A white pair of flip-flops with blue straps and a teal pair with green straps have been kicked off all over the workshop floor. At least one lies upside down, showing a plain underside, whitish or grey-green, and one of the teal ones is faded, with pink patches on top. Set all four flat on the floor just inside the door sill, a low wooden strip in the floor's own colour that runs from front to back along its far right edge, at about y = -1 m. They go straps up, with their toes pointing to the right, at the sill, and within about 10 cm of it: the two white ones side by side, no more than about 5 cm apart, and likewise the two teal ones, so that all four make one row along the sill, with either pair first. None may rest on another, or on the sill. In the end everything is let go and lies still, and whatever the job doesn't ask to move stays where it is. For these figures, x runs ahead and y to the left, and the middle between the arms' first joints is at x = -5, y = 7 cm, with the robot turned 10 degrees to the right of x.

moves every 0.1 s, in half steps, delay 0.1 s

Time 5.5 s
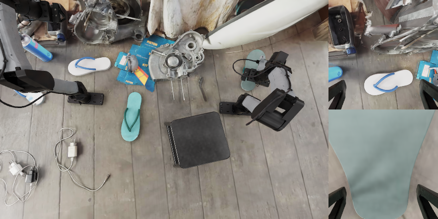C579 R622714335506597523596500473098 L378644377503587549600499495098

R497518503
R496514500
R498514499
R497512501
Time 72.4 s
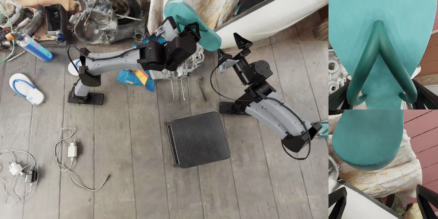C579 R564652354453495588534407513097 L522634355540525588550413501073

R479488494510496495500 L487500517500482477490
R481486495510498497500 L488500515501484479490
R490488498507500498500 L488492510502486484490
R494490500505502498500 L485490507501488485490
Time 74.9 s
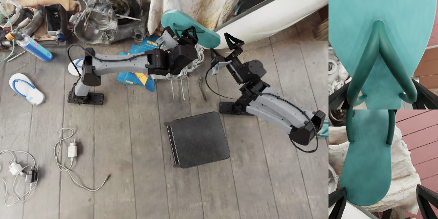C579 R555651353446492584529405509097 L522645359533520592538408507073

R501496498
R501494498
R503494499 L500496500
R494510500499504508500
R485526499494508515500
R475530514491510514500
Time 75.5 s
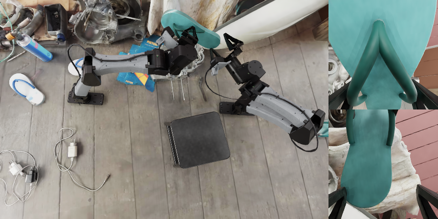C579 R554652353445490583530405509097 L522645359533520592538408507073

R480522531489512513500
R491508529494512511500
R491494524496510509500
R492480522498508510500 L501496498
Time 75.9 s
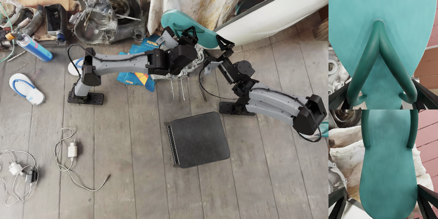C579 R549658356447493585532406513097 L522645359532521592539408507073

R490478522499506508500 L501496498
R491472518501504509500 L500494494
R490468515503502508500 L501492492
R487466517503502508500 L502492490
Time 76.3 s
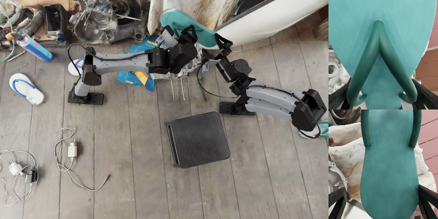C579 R548660359450494586533406513097 L522646361531521593539408507073

R487464518503500508500 L504490491
R488468515503500508500 L504490489
R489468513503500508500 L504490489
R489468513502500507500 L504490491
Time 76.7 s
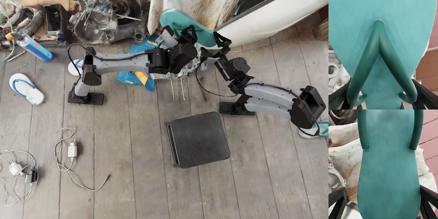C579 R547659361450494586533407513097 L521646361530521593540408507073

R489468511502500507500 L504490489
R493468508503500508500 L504490489
R493470506503500508500 L504492489
R493470506503500508500 L504492489
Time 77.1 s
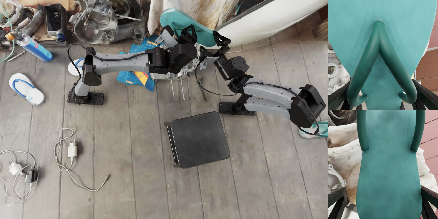C579 R546659361450494586533407513097 L521646361530521593540408507073

R495468507503500508500 L504490489
R496468505503500508500 L504492489
R496468505503500508500 L504490489
R496468505503500508500 L504490489
R496468505503500508500 L504490489
R496468505503500508500 L504490489
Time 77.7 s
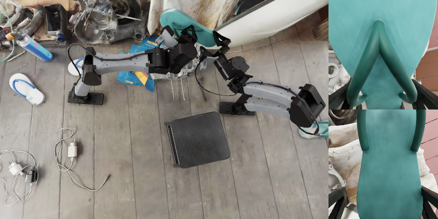C579 R546659361450494586533407513097 L521646361530521593540408507073

R496472505502500507500 L504490489
R499478504 L504490491
R499488502 L502490494
R502490501 L499490497
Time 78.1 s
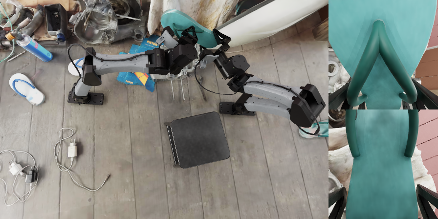C579 R545656362450493586535407513097 L522646360532521593540408507073

R502490501 L498490499
R502490501 L498490499
R502490501 L498490499
R502490501 L498490499
R502490501 L498490499
R502490501 L498492499
R502490501 L498490499
R502490501 L497492501
R502492501 L497492501
R502494501 L497492501
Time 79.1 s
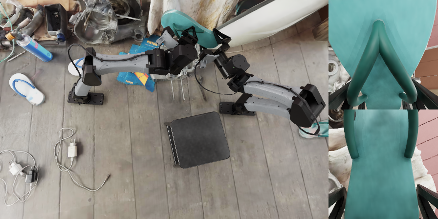C579 R545656362450493586536407513097 L522646360532521592539408507073

R502494501 L497492501
R502494501 L497492501
R502496501 L497492501
L497492501
L497492501
L497492501
L497492501
L497492501
L497492501
L497494501
L498494499
R502498501502500501460 L498494499
R502498501502500501460 L497494501
R502498501502500501460 L497494501
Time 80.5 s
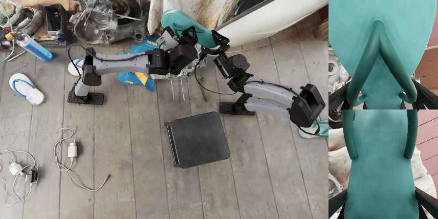C579 R545656362450492586536407513076 L522646360532521592539408507073

R502498501502500501460 L497494501
R502498501502500501460 L497494501
R502498501502500501460 L498494499
L498494499501500498526
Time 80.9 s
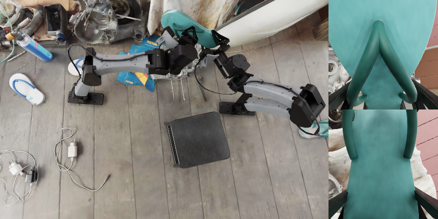C579 R545655362450492586536408513076 L522646360532521592539408507073

L497494501501500498526
L497496501500500500521
L496498500
L496498500
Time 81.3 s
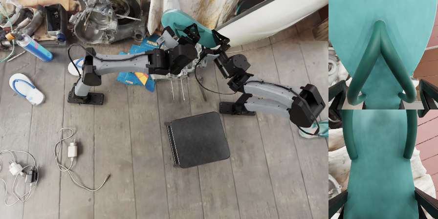C579 R545655362450491586536408512076 L523645360532520593538408507098

L496498500
R509502516498498495490 L490496486
R518502537497496492490 L486492469
R532492546493490489490 L480488452
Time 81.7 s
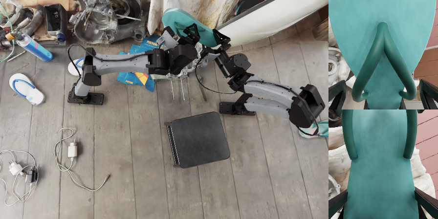C579 R547656364451493587535407512076 L522645359532521592538408507098

R534474547493482489490 L473484443
R541462533492476493490 L462488443499498502500
R543450516494472498490 L455496449496498505500
R546446498493472502490 L445504458495500507500
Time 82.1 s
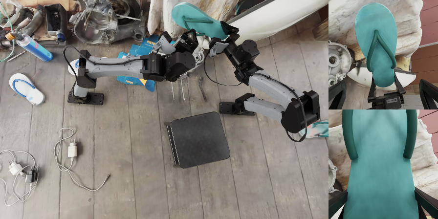C579 R558657375452505587528407521076 L519641349535521591539408507098

R547448488490472503490 L443508464493502506500
R549450478489474507490 L437512470492502510460
R549448472488478508490 L435514473489504511460
R546448462487480512490 L435520480486506510472
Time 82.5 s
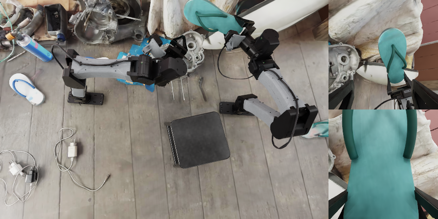C579 R572653376448514584528410532075 L510638343536526590543410509068

R545448455488484515490 L436526482485508511490
R544446451487486517490 L437532487483508511495
R543448448487490518490 L438536487482508513500
R543448448487494523490 L440542490480508514500
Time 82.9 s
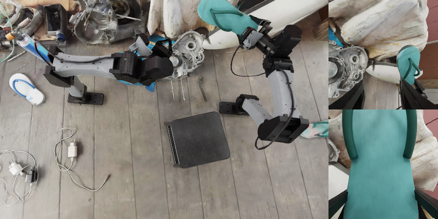C579 R585647372447519583534416542075 L498638341537534586546412514049

R542450445486498525490 L441544493480508514500
R540452445485504529490 L439546498478508513500
R541452447485508529490 L438546500477508515500
R541454449486512531490 L436548506477506515500
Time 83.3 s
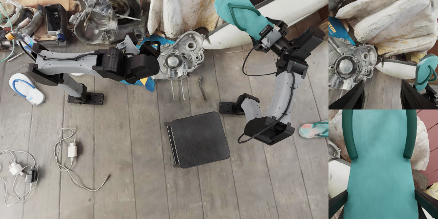C579 R596642364452522585548426546075 L487639339540543581550416520049

R542456452485516533490 L434550509475504514500
R539462455485520533490 L434552509475504514500
R539464459488522532490 L437554508474504513500
R538468463490524533490 L437554508472506513500
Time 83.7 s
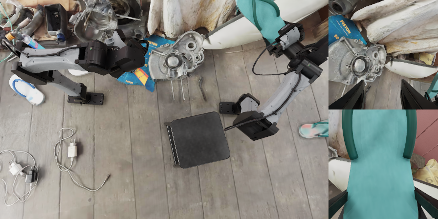C579 R607637357463524590567440543075 L476641340540553574553420528049

R536474467490526533490 L437556508472506513500
R535478469490528533490 L436556506472506513500
R537482469488530532490 L437556504471508515500
R537486469488530532490 L438556504471508515500
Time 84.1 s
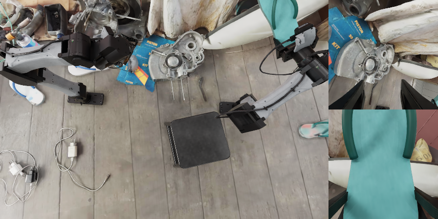C579 R616634351479526594583454531075 L465643343541563566553425538048

R540492473491532531490 L438556504470508512500
R542496473491532529490 L439556503472508513500
R541502471489534530490 L440558501472510513500
R544506468489536530490 L442556501472510511500
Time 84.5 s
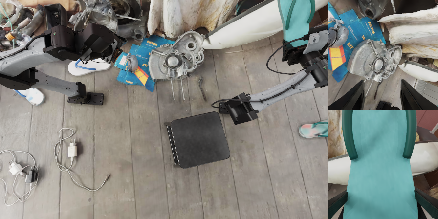C579 R624633346495530595594470515075 L453646345542571557553430548048

R547510466488540527490 L440556501472508511500
R548514465488540525490 L441556499474508512500
R546518462488540525490 L442554500475506510500
R549524456486542525490 L442554500475506510500
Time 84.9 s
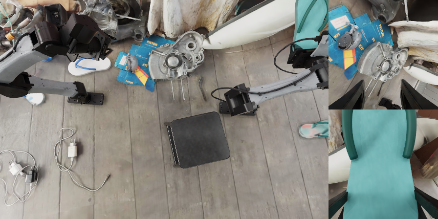C579 R633635340513537592598483494075 L442648347542576550551435556048

R549530455487542523490 L443554498475504510500
R550536453487542518490 L445556498477504510500
R550542453487542517490 L445554498478502509500
R551554455489538513490 L446554497478500509500
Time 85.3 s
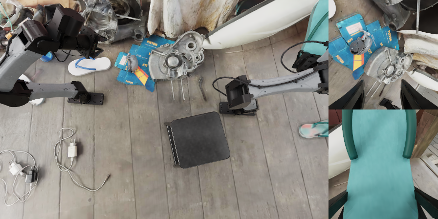C579 R643639331533546582594489468075 L429652349540580545548440564048

R552566458489536513490 L444554496478500507500
R552576460489532513490 L446554497478498507500
R550574463489530511490 L446556495476498506500
R551574466491530512490 L447556493477496504500
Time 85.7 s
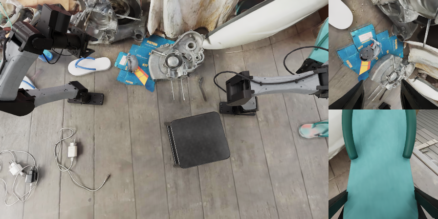C579 R653646325546551573588488453075 L419655350536583543543444571048

R551576468493528512490 L447556493477496504500
R551578468494530515490 L449554494478494502500
R551582468495530518490 L451556494476494502500
R550584465497530520490 L451558494474494501500
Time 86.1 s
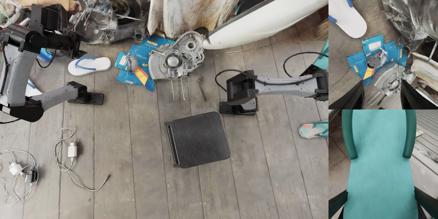C579 R663654320557553563580484442075 L408659351532586541536449578048

R550586465499532521490 L451558494474494501500
R548586465499532521490 L453558495473494498500
R544588463500534523490 L452560497471496498500
R540590462500534523490 L453564499469496497500
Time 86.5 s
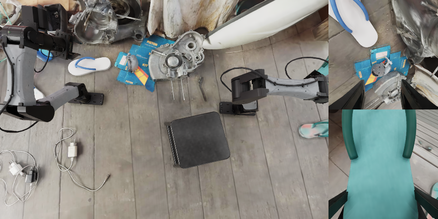C579 R673664315563556553570487430075 L398664351527589537527456586048

R539592459502536524490 L455566500467498496500
R535592458502538522490 L458566499466500494500
R533594457502538522490 L458566497466500494500
R529596457502538524490 L459568495465502491500
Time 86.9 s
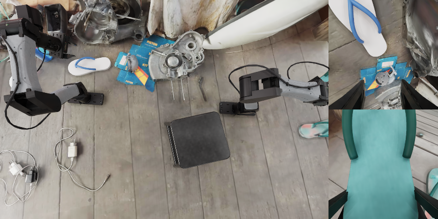C579 R682674309568560542558490419075 L389670352524593528521467592048

R525598456503540525490 L459570491463504490500
R521600455504540523490 L462572488466504489500
R515600454504540523490 L464574487466506489500
R511602455504540523490 L470572482466506487500
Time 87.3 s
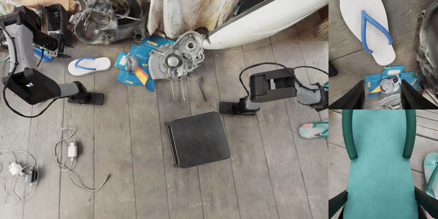C579 R689686303571564529542495409075 L381678353526595515518480596048

R506602455503540520490 L473572481468506488500
R496578466502530518490 L484556481476506491500
R490574470502526518490 L488552481479506492500
R493568474501524513490 L491552479479506492500
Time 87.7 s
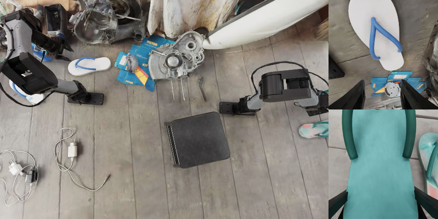C579 R692697298571568518526499404075 L377685353531595504518490598048

R490564477501520513490 L491550479479504492500
R482566480501518515490 L495550479479504492500
R483558483500516511490 L497546480483502494500
R484554485500514511490 L500544478481502493500
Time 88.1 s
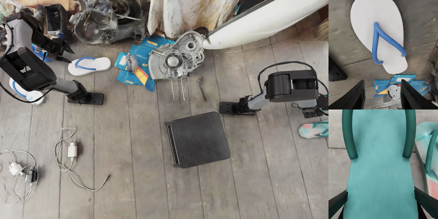C579 R694703295571569513518500402075 L375689353532595500520493598048

R481550488499510513490 L502538477483502494500
R480544490500508511490 L501536479485502494500
R482542491499508508490 L503536480485500494500
R481544493498508510490 L504538478485500494500
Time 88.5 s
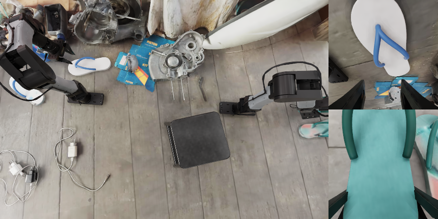C579 R694707294571570511514501401075 L375691352532595498521495598048

R479544494498506512490 L506536479484500492500
R479542494498504510490 L506536479484500492500
R480538497499504508490 L506534479485500494500
R479536499499502508490 L506532479487500495500
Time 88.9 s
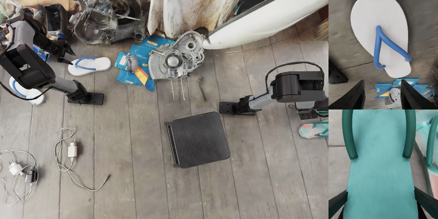C579 R695709293571570509512501401075 L375693352532595497521496598048

R477532498498502510490 L506528479487500495500
R479528499498502510490 L505526481488500493500
R479526499499502508490 L505524481488500493500
R479526499499502508490 L505524481488500493500
R479526499499502508490 L505524481488500493500
R479526499499502508490 L505524481488500493500
R479526499499502508490 L505524481488500493500
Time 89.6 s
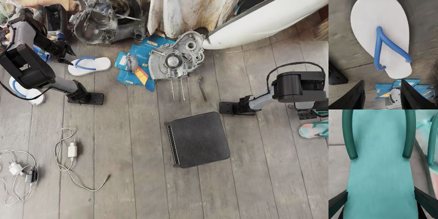C579 R694711293571570509511501401075 L375694352532595497521496598048

R484522498499502508490 L506518485489500496500
R492512499 L504510491494500498500
R496506500 L501506496
R496504500 L501504496
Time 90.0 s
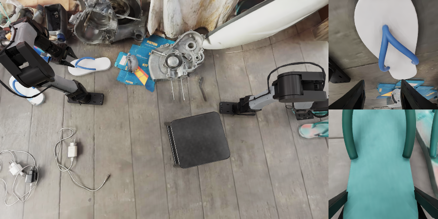C579 R693713292569572508510501401075 L376696350535594493521500598048

R496504500 L501504496
R496504500 L501504498
R496504500 L501504498
R495504502
R495504502 L501502496
L501502496
hold
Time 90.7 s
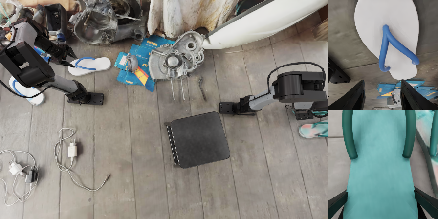C579 R692713292568573508510501401075 L376697350535594493521500598048

hold
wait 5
R502510501 L509518499
R502520501 L516534497
R502524501 L524542494
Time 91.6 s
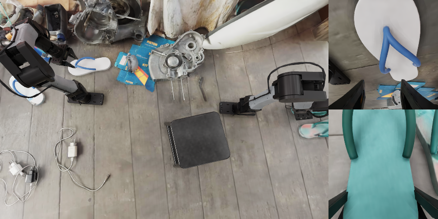C579 R692714292568573508510501400075 L376699350534594493521500598048

R499524502 L526538495
R502514501 L520526497
R504510501 L518522498
R504506501 L515520499
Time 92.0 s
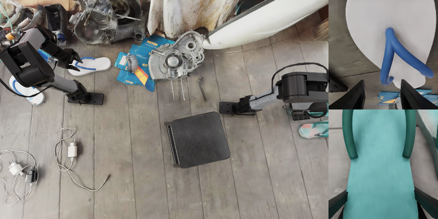C579 R691718292567574507510501400075 L378706348534594492522501598048

R504506501 L515518499
R503504503 L513510501
R504502501 L512508502
R503502503 L512510502
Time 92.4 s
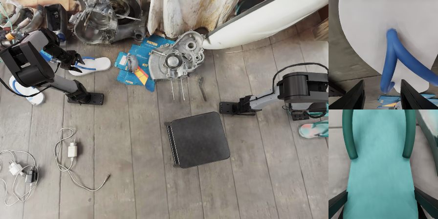C579 R691719292568573507510501400075 L380709348533594492521501598048

R503502503 L513514501
R503502503 L513512499
R503502503 L513510501
R503502503 L510506502
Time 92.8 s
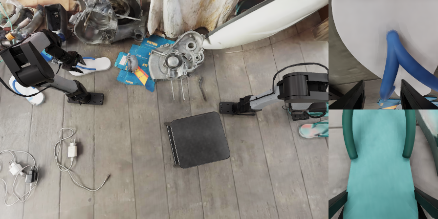C579 R691719292568573507509501400075 L380711348533594492521501598048

R503502503 L510502502
R503502503 L510500502
L509500504
L507500503
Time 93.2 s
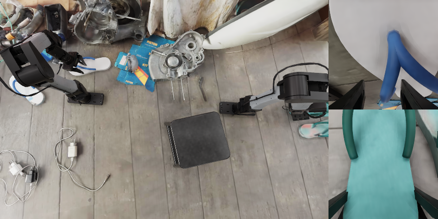C579 R692719292568573507509501400075 L381712348533594492521501598048

L507500503
L507500503
L507500503
L507498503
L507498503
L507498503
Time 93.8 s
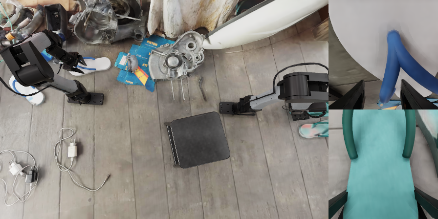C579 R692719292568573507509500400075 L381712348533594492521501598048

L506498502
L506498502
L506498502
L506498502
L506498502
L506498502
L504498501
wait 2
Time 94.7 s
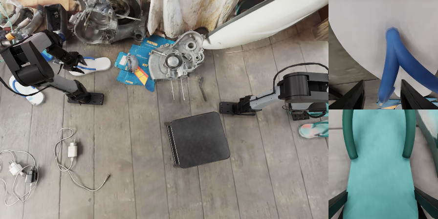C579 R692719292568573507509500400075 L381712348533594492521501598048

hold
R500500500500498500523 L501500503501500498460
R500500500500498500523 L502500501501500498460
R500500500500498500519 L500500500501502498475
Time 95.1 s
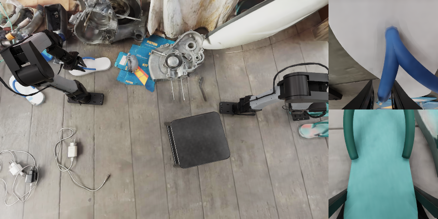C579 R692719292568573507509501400088 L382712348534594492521501598017

L500500500501502498491
L500500500500500500495
L499500502500500500495
L499500502500500500495
R490480498 L499480502
R484460498 L499460504
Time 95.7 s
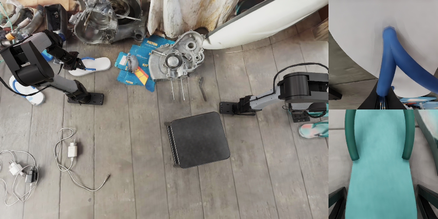C579 R692719292568573507510500400097 L382712348534594492520501598006

R476434502 L500434506
R480410501497498492500 L494416521509502504495
R483398511492492486500 L499408532517506506495
R488394521489486485500 L507410533520508510495
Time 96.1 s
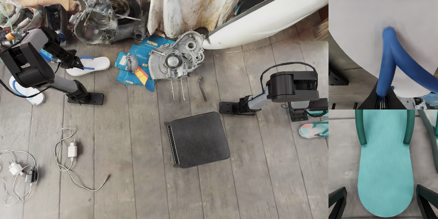C579 R684714293562578508511502401097 L383703346536592487521505598006

R489398534483478483500 L523414530522512510495
R489400541479474481500 L532416529521514512495
R484408543475470482500 L539420526524514511495
R479414543473470481500 L543422523524514511495
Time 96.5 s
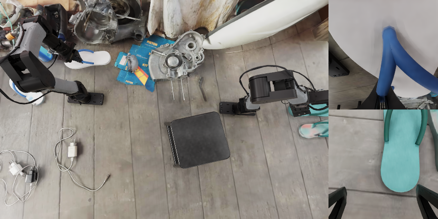C579 R676704301560579513525498403097 L388692350532594491530499595006

R477420545472468479500 L545424517524514509495
R473422543474468479500 L547426516526514510495
R472426545474466479500 L549428512527512508495
R473426548476466478500 L550430508527512508495
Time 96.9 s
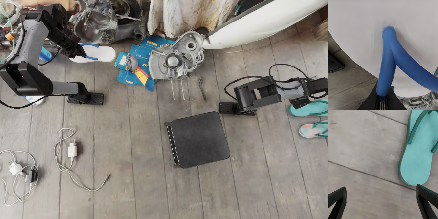C579 R666697311557580518547485413097 L399681352528596499543489590006

R473430550479464477500 L550428504528510506495
R473432550481466478500 L551428502528510504495
R468434550481466478500 L549426501527508502495
R466436549483466477500 L549426501527508502495
